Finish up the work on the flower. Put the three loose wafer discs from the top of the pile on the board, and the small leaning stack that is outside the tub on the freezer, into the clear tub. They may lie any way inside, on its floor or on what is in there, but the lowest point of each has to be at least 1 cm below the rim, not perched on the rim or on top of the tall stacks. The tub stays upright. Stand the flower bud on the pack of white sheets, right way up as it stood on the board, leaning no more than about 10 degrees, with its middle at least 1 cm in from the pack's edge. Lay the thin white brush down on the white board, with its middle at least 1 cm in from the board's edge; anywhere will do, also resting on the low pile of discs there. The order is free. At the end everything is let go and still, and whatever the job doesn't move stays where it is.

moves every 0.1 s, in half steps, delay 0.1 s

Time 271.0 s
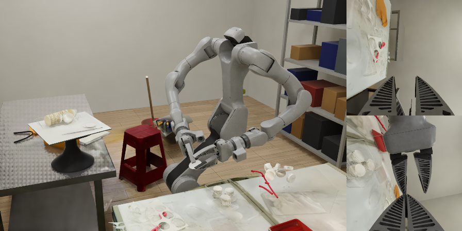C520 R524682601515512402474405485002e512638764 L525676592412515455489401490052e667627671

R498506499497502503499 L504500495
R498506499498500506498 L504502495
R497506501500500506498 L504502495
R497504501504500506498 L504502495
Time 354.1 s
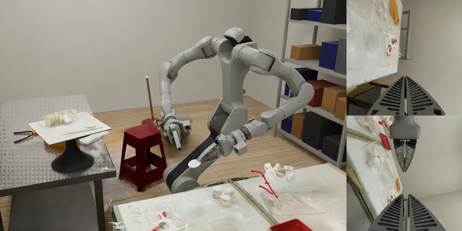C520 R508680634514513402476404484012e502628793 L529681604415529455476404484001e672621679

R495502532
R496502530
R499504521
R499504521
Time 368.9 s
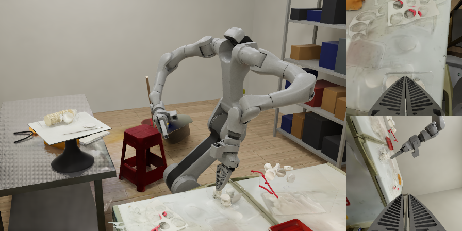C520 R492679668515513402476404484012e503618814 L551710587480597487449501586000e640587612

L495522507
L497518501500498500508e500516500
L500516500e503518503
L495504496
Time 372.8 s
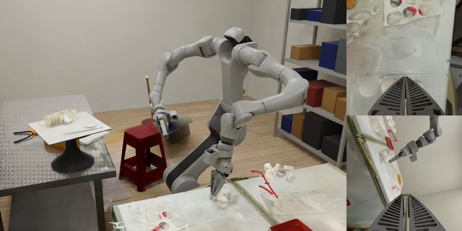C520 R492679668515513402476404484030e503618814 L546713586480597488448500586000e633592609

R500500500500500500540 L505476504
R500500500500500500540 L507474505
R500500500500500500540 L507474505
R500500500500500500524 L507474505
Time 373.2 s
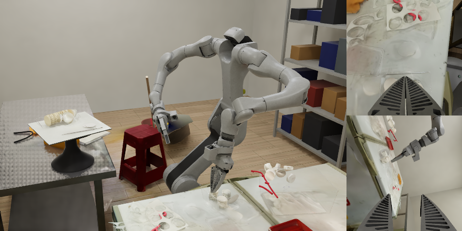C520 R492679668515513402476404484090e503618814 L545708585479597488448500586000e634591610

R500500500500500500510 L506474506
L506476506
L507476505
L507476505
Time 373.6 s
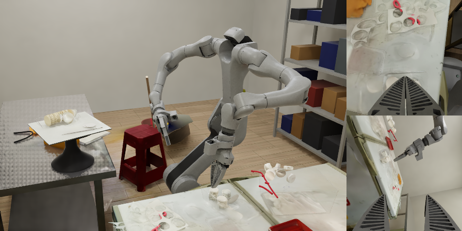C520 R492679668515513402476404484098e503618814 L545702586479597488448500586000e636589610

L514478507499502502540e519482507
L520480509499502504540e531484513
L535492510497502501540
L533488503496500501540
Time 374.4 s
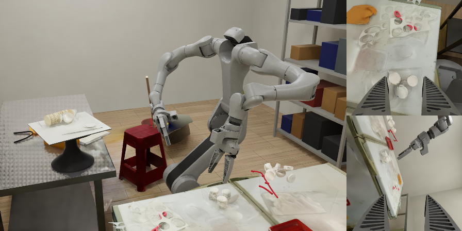C520 R492679668515513402476404484098e503618814 L550692589473595486449498586098e647586616

L527494501
L522490499496500501500
L519488500
L519490500497500501500e522488514
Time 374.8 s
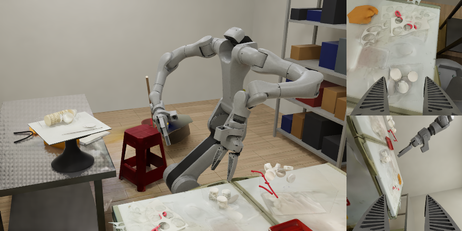C520 R492679668515513402476404484098e503618814 L554690590472595485449499586098e651585618

L516490502e521486514
L519494500497500501500
L516494497
L515494495
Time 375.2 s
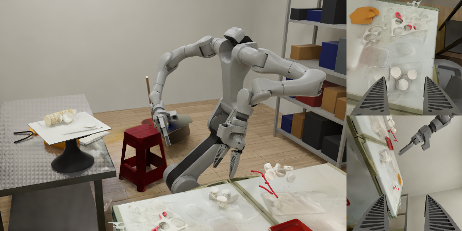C520 R492679668515513402476404484098e503618814 L556688591471594485449498586098e655584621

L511492493496500501500
L512494496
L512496496
L513496494496502499500
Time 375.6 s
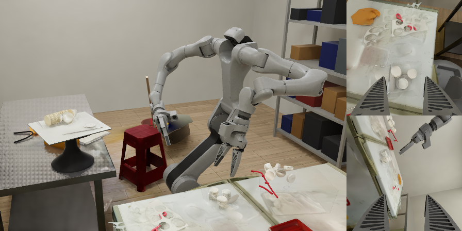C520 R492679668515513402476404484098e503618814 L557686591470594484448498586098e657584622

L512496496
L511496493
L509496493496500501500
L508496494
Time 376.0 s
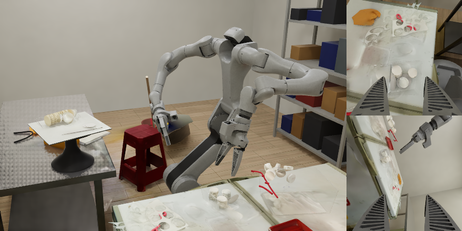C520 R492679668515513402476404484098e503618814 L558685592469594484449498586098e658584623

L508496494e508490507
L506496494e507488505
L510500495
L509498493
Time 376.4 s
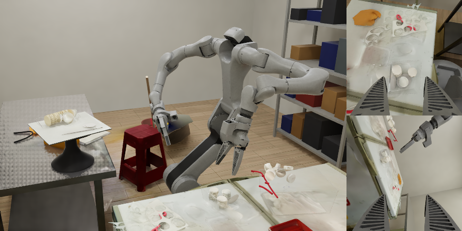C520 R492679668515513402476404484099e503618814 L558685592469594483449498586098e659583624

L509496493
L508496494496500501500
L510498497
L509496493
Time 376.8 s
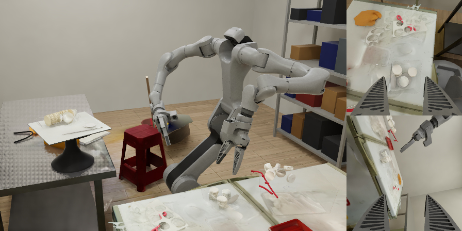C520 R492679668515513402476404484099e503618814 L559684592468593483449498586098e660583625

L505496491
L505500493
L506500496
L506500494
L506502494
L505502493
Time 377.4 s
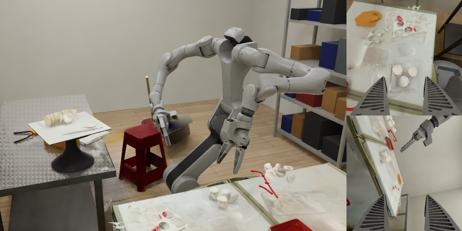C520 R492679668515513402476404484099e503618814 L559683592468593482448499586098e661584626

hold
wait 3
R496498499e500500500
R486492493499504497500e498500499
R469482487498510495500e497496497
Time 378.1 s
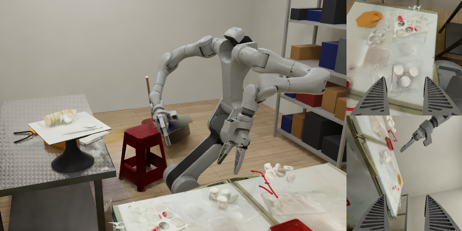C520 R492679668514513402475404484099e503617814 L560684591468593481449500586098e661584626

R452472481496514492500e493494495
R442466477497516490500e492492493
R432462476496518488500e490492492
R420456474495522485500e489490490
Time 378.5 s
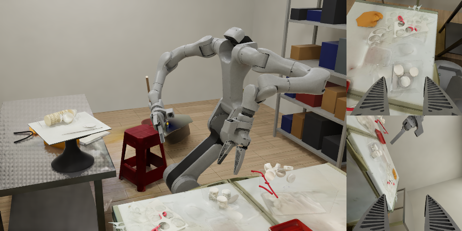C520 R480672664504509400466406490099e502616813 L560684591468593481449500586098e661584626

R409454474495524483500e487488489
R404454477496526482500e485486488
R399454481495528479500e485484488
R395458484494528476500e484484486
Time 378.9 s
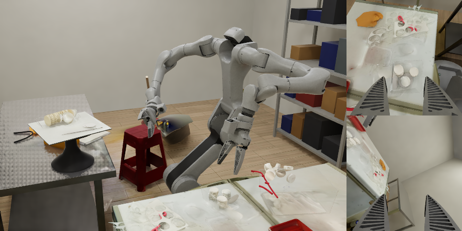C520 R460662659485505401452412502099e499614811 L560684591468593481449500586098e661584626

R394462488494528475500e484482486
R392468493497528473500e484480486
R394472499497528471500e483478488
R402478501496528469500e484478486
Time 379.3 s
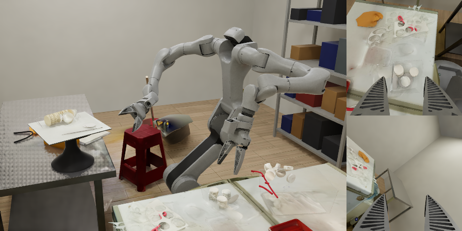C520 R438655659466507406437424518099e496610809 L560684591468593481449500586098e661584626

R411486505497528467500e484478486
R421492506498526465500e484476486
R430498507498524465500e484476486
R440504508498522465500e486476486
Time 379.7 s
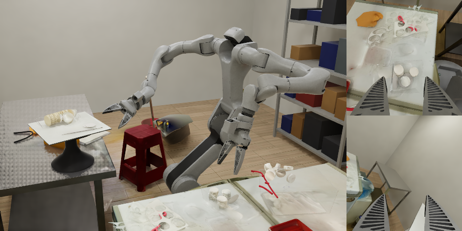C520 R420653661450515414425443534099e493606806 L560684591468593481449500586098e661584626

R451510508498520465500e486478486
R461512507497518467500e488478487
R472516507497516467500e488478487
R481516506497514467500e489478490
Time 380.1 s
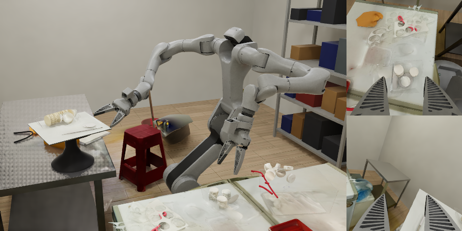C520 R411656663444526422419465547099e491602804 L560684591468593481449500586098e661584626

R490516503498514470500e491478490
R497516501499512472500e491480490
R502516501499508474500e493482491
R504512499498506476500e494484494
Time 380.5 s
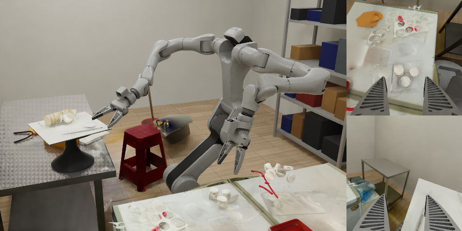C520 R410660664444536426418483555099e489598802 L560684591468593481449500586098e661584626

R504512499498506480500e494486494
R507508498499506485500e496488494
R507506498500504489500e497492497
R504504499500502494500e499494497
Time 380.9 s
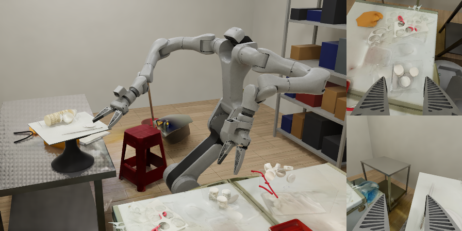C520 R411661664445542428419494558099e488596801 L560684591468593481449500586098e661584626

R503504499e498496499
R503504499
hold
hold
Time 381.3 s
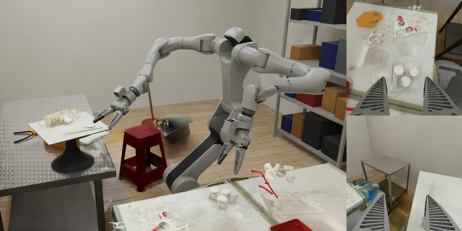C520 R411661664445542428419495558099e488595799 L560684591468593481449500586098e661584626

hold
R484500503503506499500e496498492
R440494513506520496500e491496471
R391480525506540494500e483494445
R375476534510554489500e481492421
R400478537511558481500e483490405
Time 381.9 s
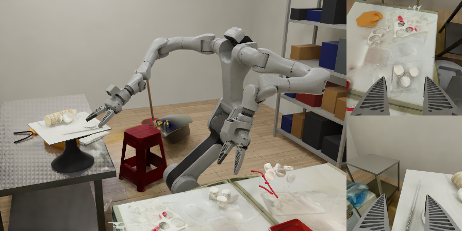C520 R393660670431550447437496577099e486594791 L560684591468593481449500586098e661584626

R444486531512554472500e489490399
R490496522511546468500e498488399
R529502508511536468500e503490408
R546502497510524472500e507492426
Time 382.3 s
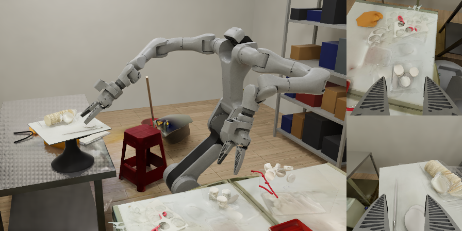C520 R388659677431568476467499594099e484592774 L560684591468593481449500586098e661584626

R539500491505512480500e506494453
R519502494501504492500e503498480
R503500499
R500498500
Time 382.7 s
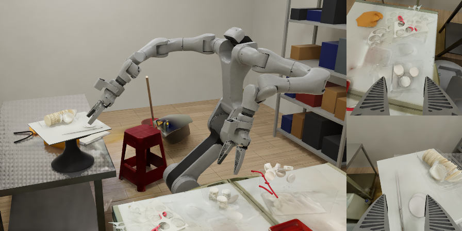C520 R393659676436574481472500596099e485591766 L560684591468593481449500586098e661584626

hold
hold
hold
hold
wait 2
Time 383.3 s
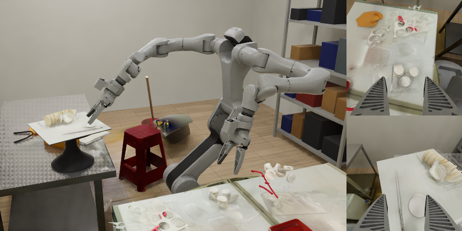C520 R393659676436574481472500596099e485591767 L560684591468593481449500586098e661584626

hold
R500500500500500500495
R500500500500500500495
R500500500500500500492
R500500500500500500492
R500500500500500500492
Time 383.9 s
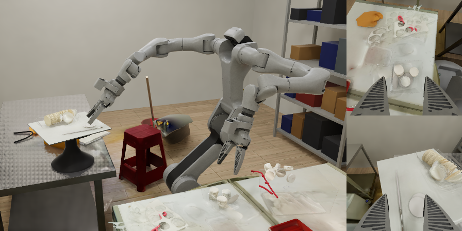C520 R393659676436574481472500596088e485591767 L560684591468593481449500586098e661584626

R500500500500500500492
R500500500500500500492
R500500500500500500492
R500500500500500500492
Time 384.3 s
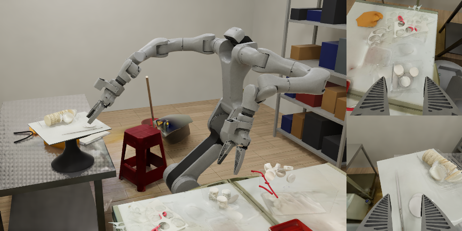C520 R393659676436574481472500596076e485591767 L560684591468593481449500586098e661584626

R500500500500500500492
R500500500500500500492
R500500500500500500492
R500500500500500500492
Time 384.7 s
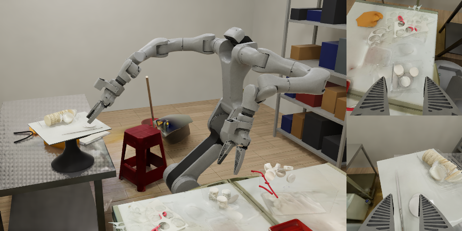C520 R393659676436574481472500596063e485591767 L560684591468593481449500586098e661584626

R500500500500500500492
R500500500500500500492
R500500500500500500492
R500500500500500500492
